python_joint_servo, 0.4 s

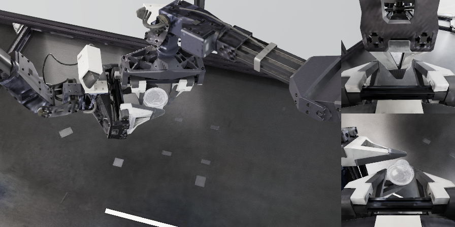R joints -27 33 -25 8 77 38, 203 33 112, -10 14 -99, 42 -89 -17, 49. L joints 24 15 48 -3 -51 1, 205 33 110, 44 -87 -22, -89 -45 1, 57. Camera -406 -168 924, 58 16 -80, 27 -96 0
right.servo_j([-0.470, 0.574, -0.444, 0.148, 1.342, 0.655])
right.gripper.move(0.049)
left.servo_j([0.426, 0.260, 0.846, -0.049, -0.882, 0.020])
left.gripper.move(0.057)

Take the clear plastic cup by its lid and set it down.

right.gripper.move(0.047)
left.servo_j([0.421, 0.252, 0.846, -0.047, -0.874, 0.017])
left.gripper.move(0.048)
